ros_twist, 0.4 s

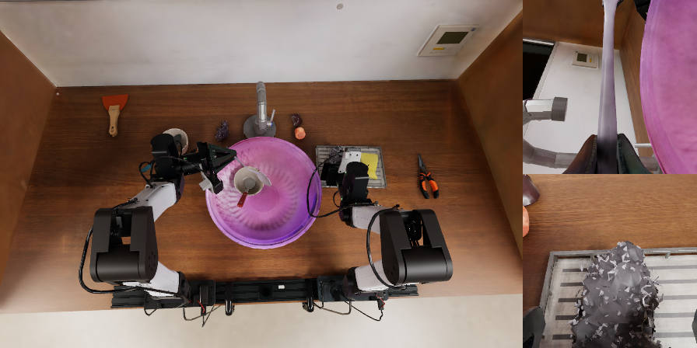R 388 -254 65, 84 -6 -54, -8 -100 -1, 86. L 365 88 191, 26 -96 -10, -21 4 -98, 12. Camera 28 25 915, 36 -2 -93, -3 -100 1

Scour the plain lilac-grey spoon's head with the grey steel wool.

right_twist: {linear: {x: 0.001, y: 0.000, z: -0.032}, angular: {x: 0.00, y: 0.00, z: 0.00}}
right_gripper: {position: 0.083}
left_twist: {linear: {x: 0.000, y: 0.000, z: 0.000}, angular: {x: 0.00, y: 0.00, z: 0.00}}
left_gripper: {position: 0.000}
